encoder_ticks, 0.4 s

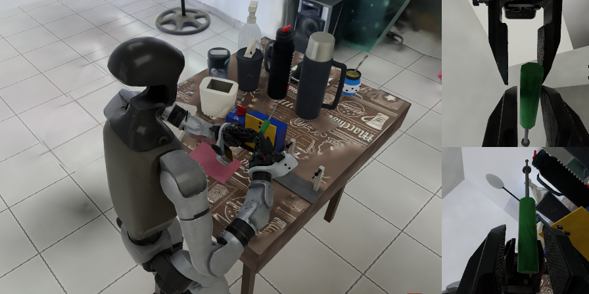R joints -2 -32 1 -21 92 24 24, 282 -83 185, 68 68 28, 56 -24 -79, 27. L joints -54 41 -76 4 56 10 49, 280 -59 169, 28 -86 42, 55 -22 -81, 16. Camera -240 -574 864, 43 56 -71, 79 -61 0
2025,1683,2057,1809,3090,2318,2316,27,1431,2513,1178,2099,2684,2157,2601,16

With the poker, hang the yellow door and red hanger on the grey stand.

2025,1683,2057,1809,3090,2318,2316,28,1432,2503,1177,2107,2692,2164,2614,0
